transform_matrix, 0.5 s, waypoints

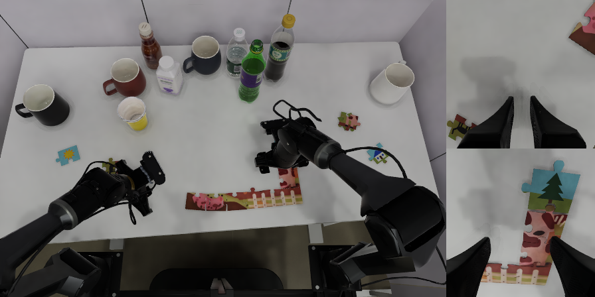R 252 -170 31, 0 0 -100, 16 -99 0, 73. L 198 180 34, 23 -16 -96, -86 -49 -13, 19. Camera -3 -2 848, 35 -3 -94, -2 -100 2
right matrix: 0.987 0.158 0.002 0.252 0.158 -0.987 0.003 -0.170 0.003 -0.003 -1.000 0.031; gripper: 0.073
left matrix: 0.453 -0.861 0.232 0.198 -0.855 -0.493 -0.160 0.180 0.252 -0.126 -0.959 0.034; gripper: 0.019

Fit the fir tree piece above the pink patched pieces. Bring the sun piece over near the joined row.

right matrix: 0.987 0.158 0.003 0.252 0.158 -0.987 0.003 -0.170 0.003 -0.003 -1.000 0.031; gripper: 0.074
left matrix: 0.412 -0.889 0.199 0.245 -0.904 -0.426 -0.035 0.264 0.116 -0.165 -0.979 0.047; gripper: 0.034
